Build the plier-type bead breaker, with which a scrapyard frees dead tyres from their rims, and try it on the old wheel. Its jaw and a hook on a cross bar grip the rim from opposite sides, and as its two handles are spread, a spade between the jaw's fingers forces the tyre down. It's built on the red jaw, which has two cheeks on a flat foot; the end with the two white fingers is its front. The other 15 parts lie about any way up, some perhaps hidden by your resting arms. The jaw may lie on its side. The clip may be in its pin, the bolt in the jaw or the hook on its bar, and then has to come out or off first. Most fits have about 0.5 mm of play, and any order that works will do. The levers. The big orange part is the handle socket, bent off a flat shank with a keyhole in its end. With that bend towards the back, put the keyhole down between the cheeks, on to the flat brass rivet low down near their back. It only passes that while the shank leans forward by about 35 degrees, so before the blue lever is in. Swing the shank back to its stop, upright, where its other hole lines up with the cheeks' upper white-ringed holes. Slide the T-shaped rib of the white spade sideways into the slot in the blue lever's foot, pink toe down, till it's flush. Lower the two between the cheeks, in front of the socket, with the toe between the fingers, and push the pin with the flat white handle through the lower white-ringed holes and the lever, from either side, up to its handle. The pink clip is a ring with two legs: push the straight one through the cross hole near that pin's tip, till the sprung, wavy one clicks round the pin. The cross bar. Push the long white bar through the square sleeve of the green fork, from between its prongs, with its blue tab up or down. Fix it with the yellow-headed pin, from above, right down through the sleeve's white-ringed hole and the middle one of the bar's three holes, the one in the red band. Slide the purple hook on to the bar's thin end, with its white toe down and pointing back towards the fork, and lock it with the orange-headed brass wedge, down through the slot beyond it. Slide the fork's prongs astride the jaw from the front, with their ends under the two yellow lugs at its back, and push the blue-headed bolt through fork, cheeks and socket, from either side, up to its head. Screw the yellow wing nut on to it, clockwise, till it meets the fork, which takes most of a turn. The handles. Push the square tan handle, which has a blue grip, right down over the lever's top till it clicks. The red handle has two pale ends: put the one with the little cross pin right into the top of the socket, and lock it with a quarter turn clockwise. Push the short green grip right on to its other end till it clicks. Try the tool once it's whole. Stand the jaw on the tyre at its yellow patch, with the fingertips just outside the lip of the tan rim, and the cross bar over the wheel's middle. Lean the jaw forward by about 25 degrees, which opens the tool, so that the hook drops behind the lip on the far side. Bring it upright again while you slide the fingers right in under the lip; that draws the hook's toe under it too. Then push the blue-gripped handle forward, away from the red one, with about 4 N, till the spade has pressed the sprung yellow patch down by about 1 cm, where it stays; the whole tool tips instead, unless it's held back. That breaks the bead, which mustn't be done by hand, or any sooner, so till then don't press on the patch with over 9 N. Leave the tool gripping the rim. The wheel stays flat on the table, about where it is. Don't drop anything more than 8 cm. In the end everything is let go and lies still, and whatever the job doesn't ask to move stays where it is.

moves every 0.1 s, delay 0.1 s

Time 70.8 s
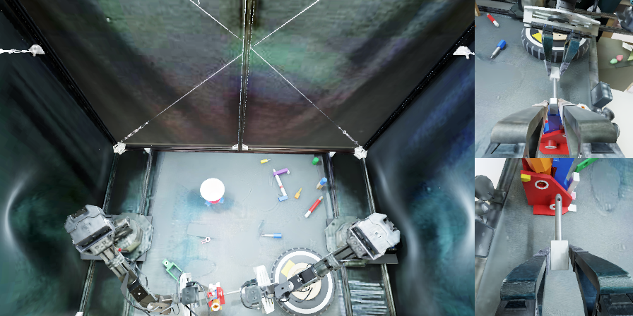C563 R510792261429571495480487597020 L478778252588545512482509598009

L498512504503500501491
L499509503503500501491
L498510502504500501491
L498511502504499501491
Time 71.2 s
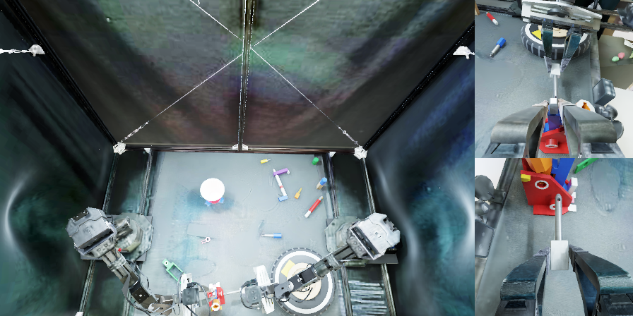C563 R510792261429571495480487597020 L479780252588545513482506598009

L498509501503500501491
L499504501
L499502501
L499501502
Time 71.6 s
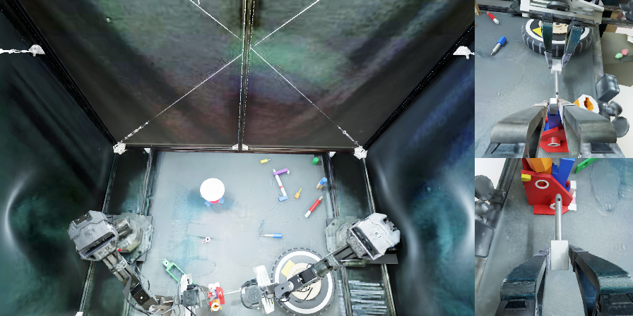C563 R510792261429570495480487597020 L478782252588546514482504598010

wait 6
R501512502501500501490 L500501501500500500514
R503525504501500503490 L500501501500500500511
R505537503502498503490 L500501501501500500508
R507543502504496502490
R506531501504496501490
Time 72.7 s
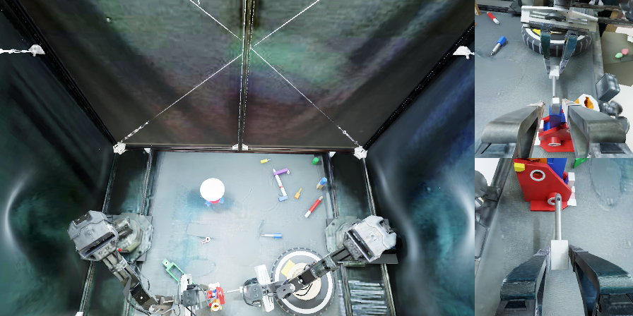C563 R511800262426567495482488598020 L478782252588546514483504598019

R505518500504496500490
R496510498502498499490 L490497499
R489509497 L482491496
R489506497 L474497490499500501500
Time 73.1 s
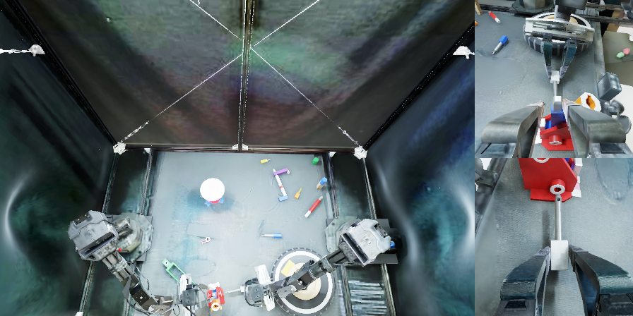C563 R510803262426567494479485597020 L476782252588546515482503598019

R492505499 L471506485499500502500
R496504499 L469523482499500503507
R497504498 L466536480500500504507
R497503498 L479542489501500503507
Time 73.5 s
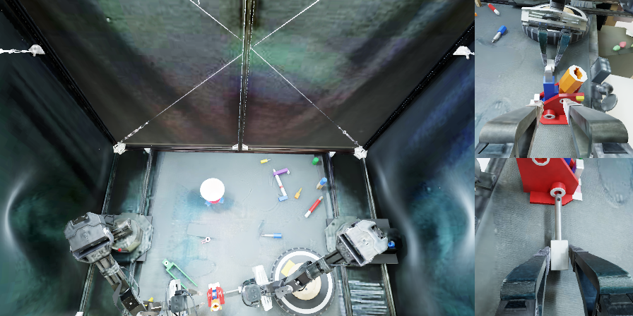C563 R509804262427568494479485597020 L464790245586549514482504598026

R497503498 L492541499502500502500
R498502498 L511532512
R499501500 L523524518
R499500500 L524517517
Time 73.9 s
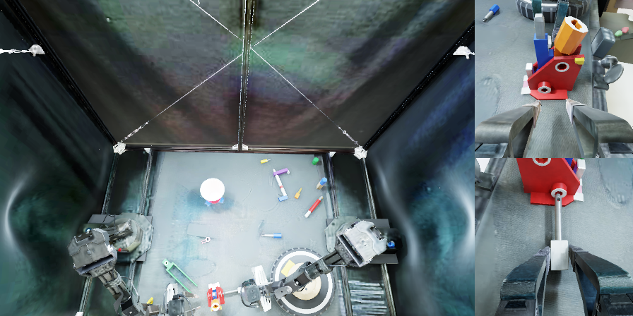C563 R508804261427568495479485597020 L467800248586550514482502598028

L520514512
L514512506
L512512504
L508507502
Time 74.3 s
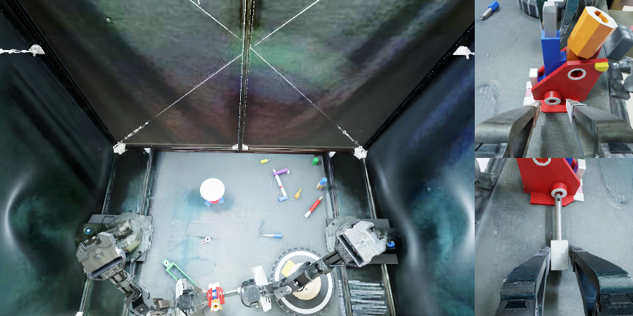C563 R508804261427568495479485597020 L471804250585550515482501598028

L506502501
L504500499
L503499499
L503499500
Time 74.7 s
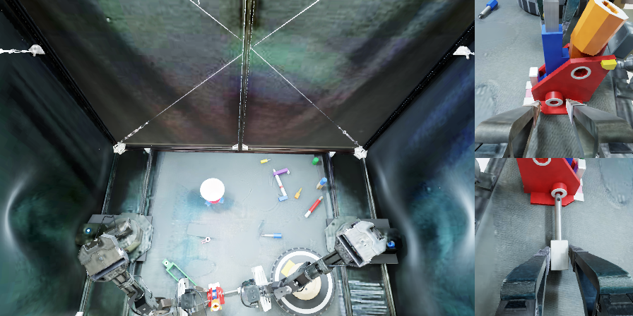C563 R508804261427568495479485597020 L472805250585550515483501598028

L503499499
L503499500
hold
hold
hold
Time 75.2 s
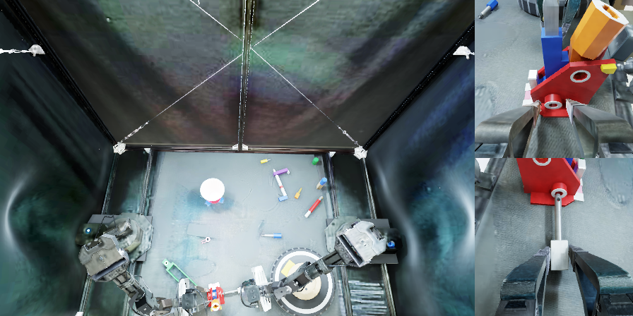C563 R508804261427568495479485597020 L472805250585550515482502598028

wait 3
R499500499
R497500500
R497501499
R496500500
R497500500
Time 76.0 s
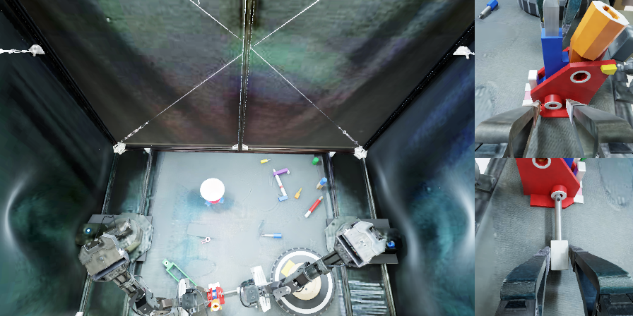C563 R507804261427568495479485597020 L472805250585550515482502598028

R496499499
R496499499
R495499499
R495499499
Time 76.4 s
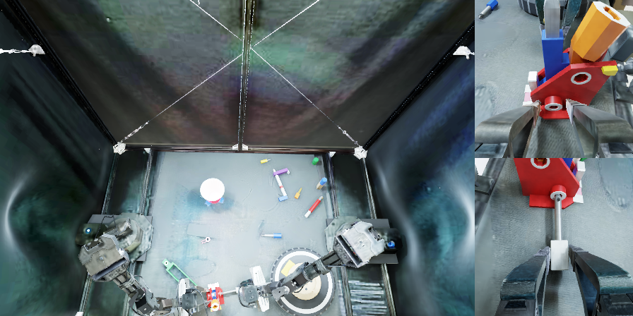C563 R506804261427568495479485597020 L472805250585550515482502598028

R495498499
R497498499
R498498499
R498497499
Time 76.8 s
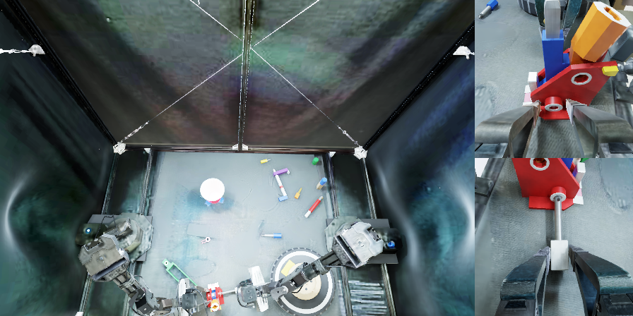C563 R506805261427568495479485597020 L472805250585550515482502598028

R498497499
R498497498
R498498499
R499497499
R500498499
R500498499
hold
R500498499
R500498499
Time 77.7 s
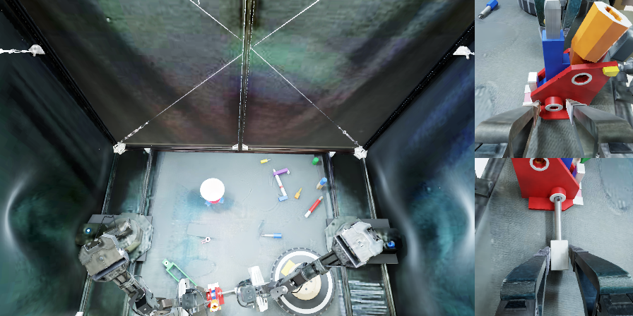C563 R505804261427568495479485597020 L472805250585550515482502598028

R500499499
R500498499
R499498499
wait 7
R497499499501500500507
R494499499
R495500499
R496504500
R495506500
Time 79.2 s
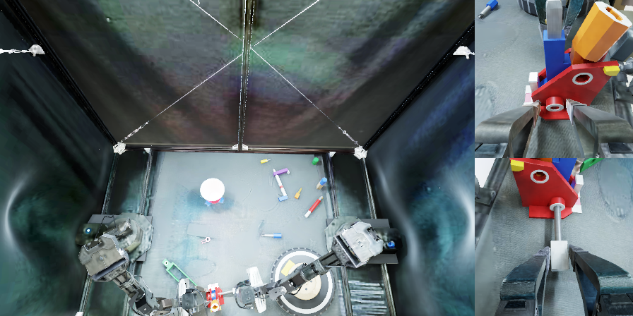C563 R503802260426567495479485597020 L472805250585550515482502598028

R496507500
R494507501 L501500502
R500500500500500500500 L502500503
R500500500 L502499504
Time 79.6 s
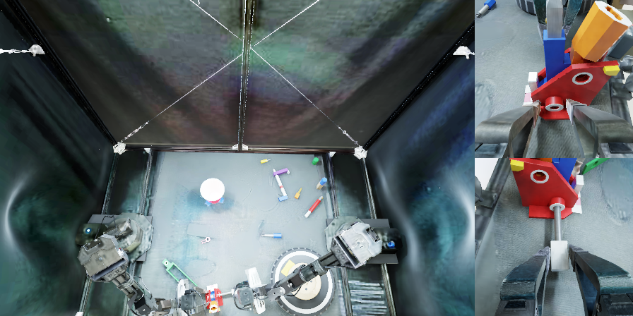C563 R502802259426567494479485596020 L471805249585550514483502599028

L503499505
L503500505
R497501500 L503499504
R494501499 L503500504
R494501499 L503499504
R492502499499500501500 L503499505
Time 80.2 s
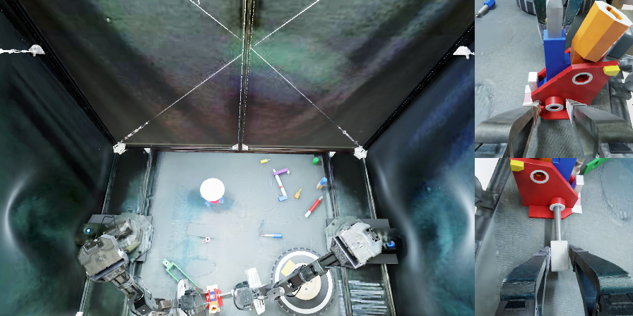C563 R502802259427568494479485597020 L471805249585550514483502599028

R500500500500500500500 L504500505
R500500500 L504500506
L504499507
L504500506
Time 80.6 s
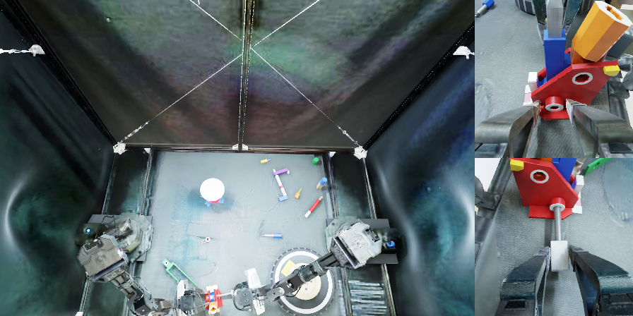C563 R502802259427568494479485597020 L471805249585550513483502599028

L503500506
R496501500499500500500 L504499505
R494501498 L504499506
R493500499 L504500506
R491501499 L504499506
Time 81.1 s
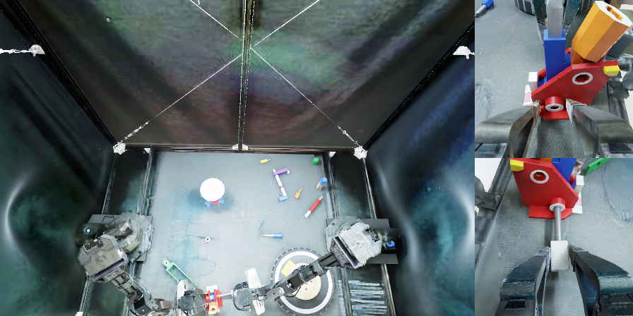C563 R502802258427568493478486597020 L471805248586550513484502599028

R488502500499501501500 L504499507
R489502500 L505500508
R500500500500500500500 L506500510500497500500
R500500500 L506500510500497500500
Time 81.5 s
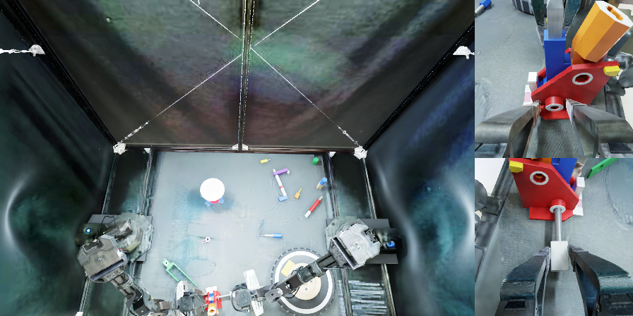C563 R500803257427568493478487597020 L470805248586550512485502599028

L506500511500497500500
L506500510500497500500
L506500510500497500500
R496500500 L506499510500496500500
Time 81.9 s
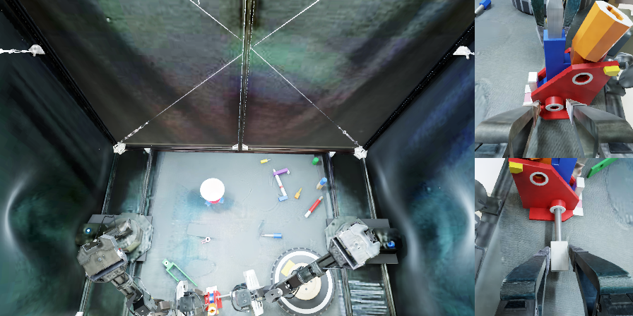C563 R500803257427568493479487597020 L471805248586550512485502599028

R494500499500501499500 L506499510500496500500
R494500499 L506499509500497500500
R492502499 L506499509500497500500
R493506500 L504499506
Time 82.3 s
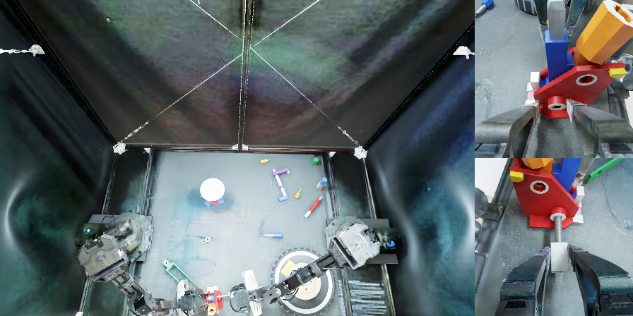C563 R499801257426567493479487597020 L471805249585550513484502599029

R495506499501500498500 L503500507
R494507500 L503499506
R494508500501501498500 L503499506
R495508499 L503499505
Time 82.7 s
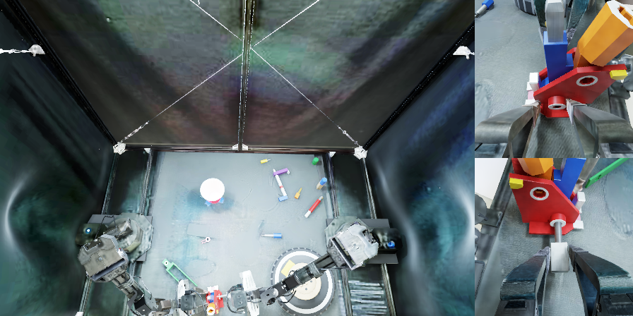C563 R496801257427568494480486597020 L472805249585550514483502599029

R494508499501501498500 L503499505
R495508499501501497500 L501500504
R497508498
R497509497
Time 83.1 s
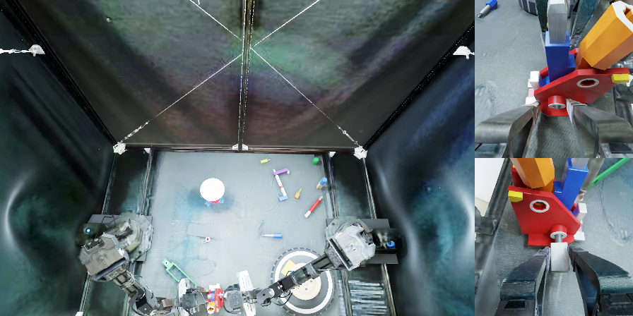C563 R493800257427568496481486597020 L472805250585550515482502598029

R496509497500500497500
R497509497
R497509496500501497500
R495509497
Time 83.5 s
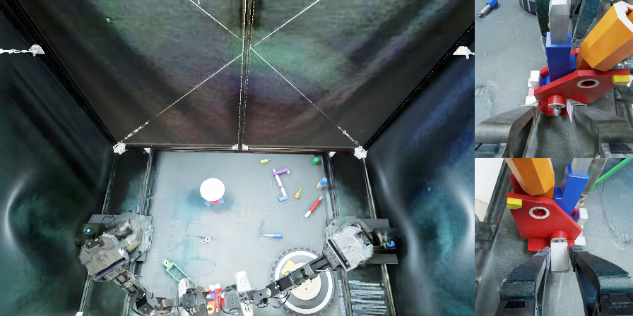C563 R491801257428570497482486597020 L472805250585551515482502598029

R498509497
R497508497
R494508497501500498500
R495508497
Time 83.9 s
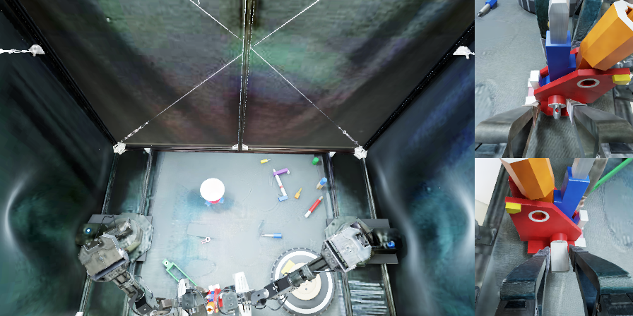C563 R490801256429570498482485597020 L471805250585551514482502598029

R494507496500501498500 L502499502
R492507498 L503498502
R493506498 L504498503
R495505499 L505498504
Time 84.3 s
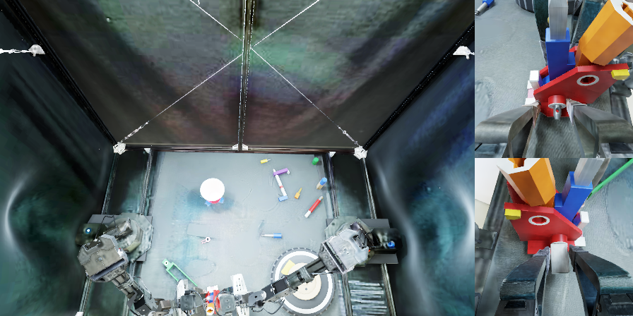C563 R489802255430571499483485597020 L471806249585551513484501599029

R496503500 L506497505
R496503500 L506497506
R496503500 L506498506
R496504501 L506497506
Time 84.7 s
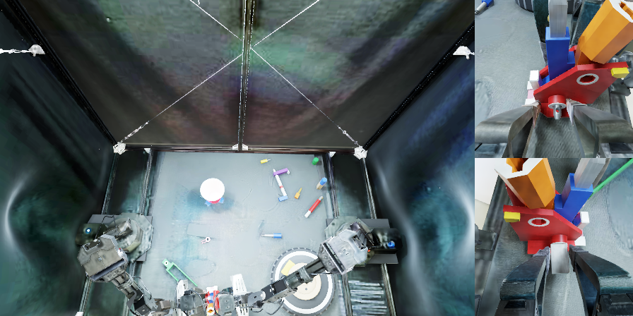C563 R489802255430572499483485597020 L470806249585551513484501599029

R497504500 L506497506
R497503500 L506498506
R496503500 L506497506
R496503500500500499490 L500495505
R496503500 L494492504
R497503500 L489490503500499500500
R499504498 L486488501
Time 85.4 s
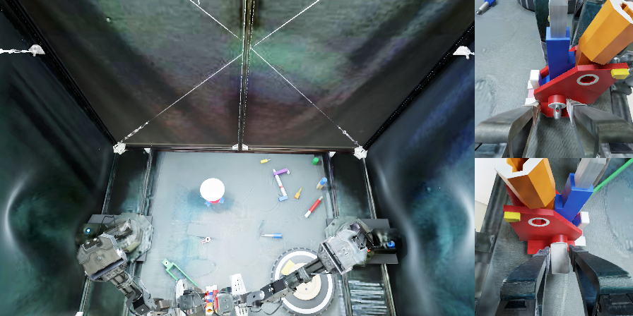C563 R488802256430572500484485597020 L469804250584552515482501598029

R503505499499499502490 L489492499
R504504499499499504490 L492497496
R507504500500499505490 L494500496
R510504501501498505490 L495501496
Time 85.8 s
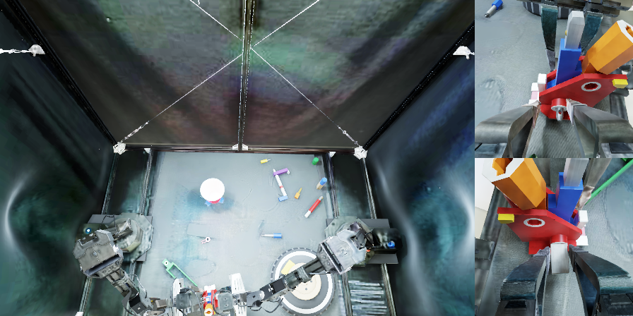C563 R487802256427568498485487598020 L467802250585551516480502598029

R509503500502498503517 L495501497
R508501499502498501518 L496500496
R507501500502499499513 L497500495
R507502501 L497500497
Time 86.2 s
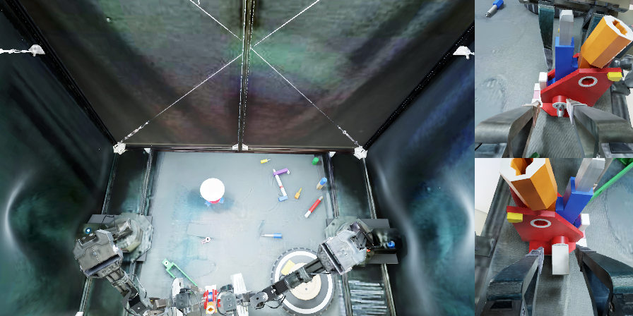C563 R488803255425566497484486598036 L467802250585551515481502598029

R507501502 L498499497
R506500502
R506501501
R504501501
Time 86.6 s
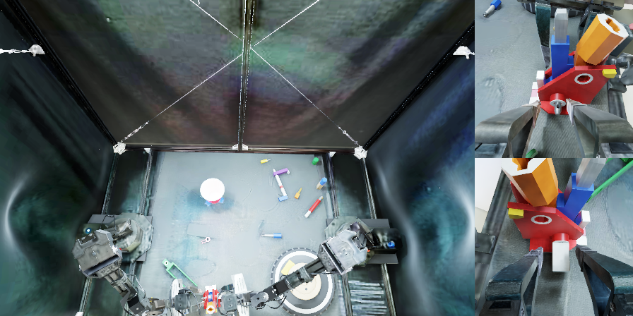C563 R489803255425566497484486598036 L466802250585551515482502598029

hold
hold
hold
R507493500 L485490498
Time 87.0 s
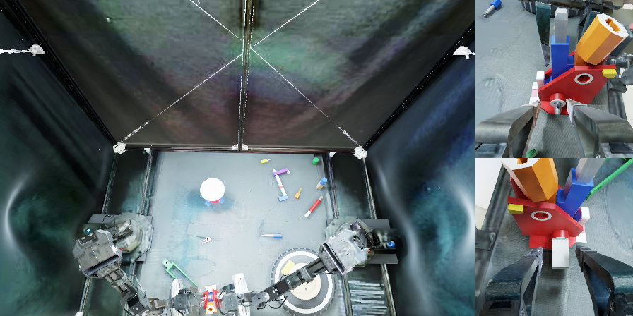C563 R490803256426567498484485598036 L466802250585551515482502598029

R515487500 L469480497500499502500
R520482499 L468479509497498510506
R522483499 L477485524495495517506
R514490500 L495495542492492524507
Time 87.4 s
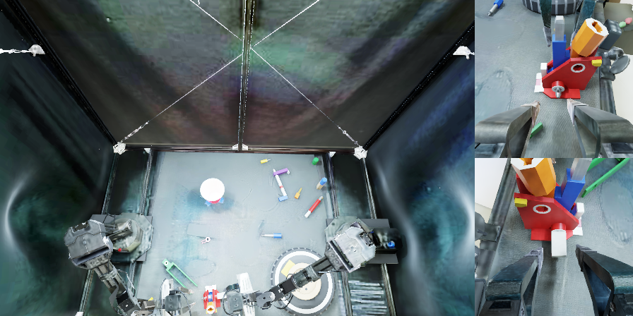C563 R495797256425567498484485598036 L456795251579560513483501598034

R506496500 L506501549490490528500
R502501501 L511504548489490526505
R501502501 L511503542489490523500
R501503501 L509503536489491522505
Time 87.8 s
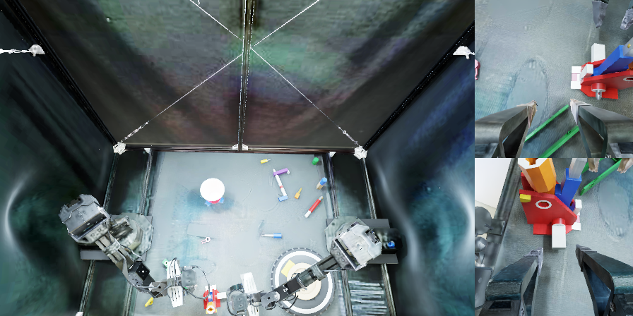C563 R497796256425566498484485598036 L459793268555583514475501597040

R500503500 L511502532489492521500
R500502500 L515500534489491522500
R500502500 L516500538489489523500
R500502500 L517502546488488529500
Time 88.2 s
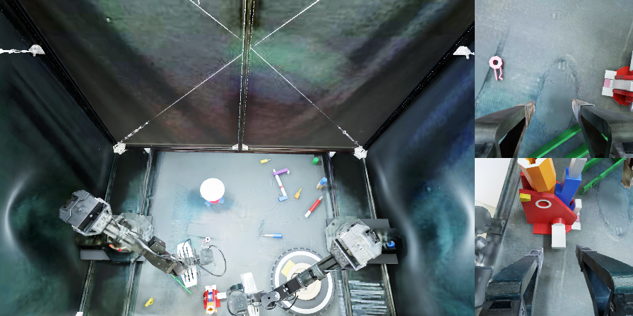C563 R497796256425567498484485598036 L464791284525597507467501594043

R500502500 L519503552487488533500
L519502552486488533500
R500502500 L518502550486489531500
L514501533490492521500
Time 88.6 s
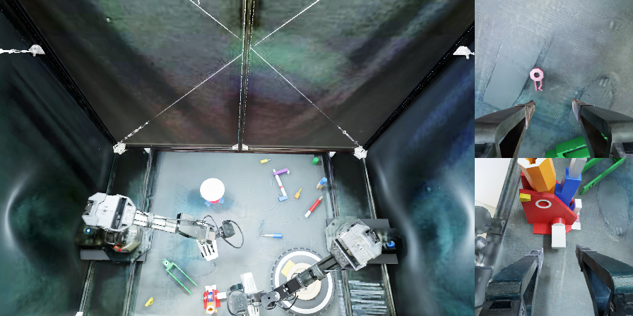C563 R497796256425567498484485598036 L470790302486599494457499590043

R500502500 L510501518494495512500
L507500506497497504500
L506501501
L506501501
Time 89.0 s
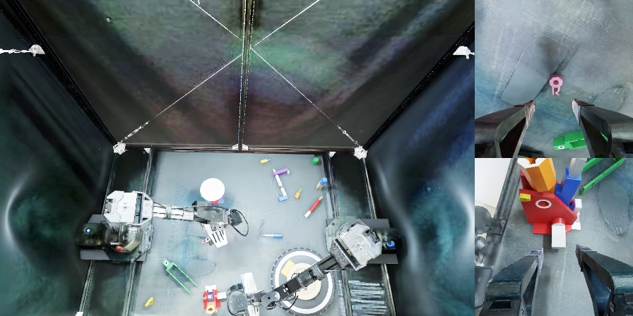C563 R497796256425567498484485598036 L472790305479597491455498589043

L506501501
L506501502
L505501502
L504501501
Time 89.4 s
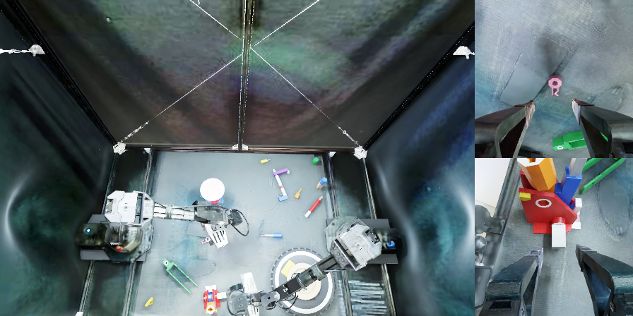C563 R497796256426567498484485598036 L472790305479597490454499589043

L503500501
hold
hold
hold
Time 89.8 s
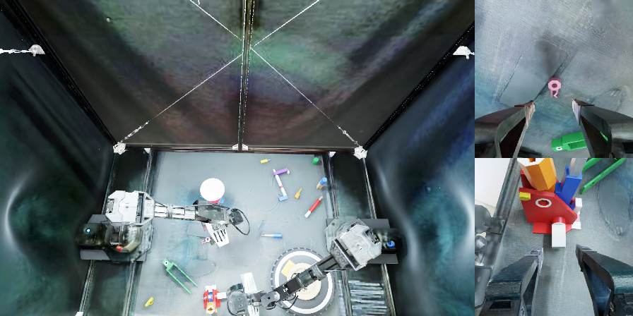C563 R497796256426567498484485598036 L473790305479597490453499589043

hold
L498510499
L497519499
L494525498
L492525498
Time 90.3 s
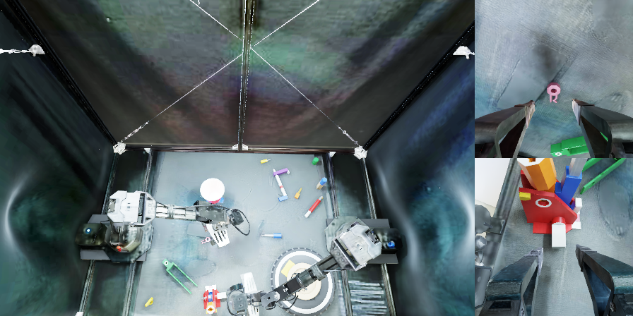C563 R497796256426567498484485598036 L473794305480597490453500588043

L492523498
L492523498
L494515498
L495508498
